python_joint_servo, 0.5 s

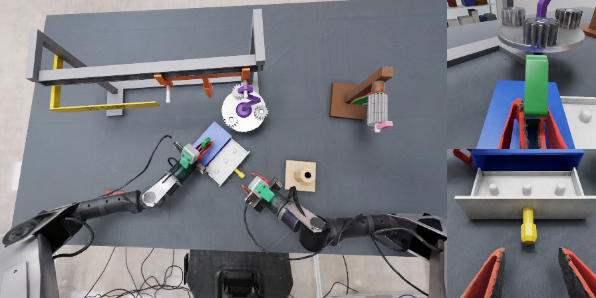R joints -13 138 -42 -99 -59 57, 296 -49 42, 55 60 -58, 74 -67 1, 41. L joints 8 136 -63 135 36 -94, 421 84 67, 72 -65 -24, -67 -74 -1, 10. Camera 304 -8 717, 15 7 -99, -2 -100 -7
right.servo_j([-0.222, 2.410, -0.741, -1.726, -1.030, 0.991])
right.gripper.move(0.041)
left.servo_j([0.139, 2.370, -1.105, 2.356, 0.626, -1.642])
left.gripper.move(0.010)

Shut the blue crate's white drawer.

right.servo_j([-0.196, 2.490, -0.839, -1.659, -1.027, 0.977])
right.gripper.move(0.042)
left.gripper.move(0.000)
